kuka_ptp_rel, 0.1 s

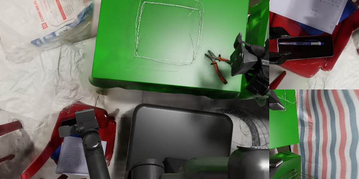R joints -5 -40 32 -126 -65 24 -65, 491 -192 223, 89 -14 -44, -18 -98 -6, 104. L joints 36 22 17 -86 107 2 58, 123 504 -140, -3 20 -98, 98 19 1, 34. Camera 228 262 1165, 6 0 -100, 0 -100 0

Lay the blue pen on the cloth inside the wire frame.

R: GRIP(104.5)
L: PTP_REL {A1 -0.28, A2 0.01, A3 -0.16, A4 0.62, A5 -0.08, A6 0.03, A7 -0.39}
L: GRIP(33.6)
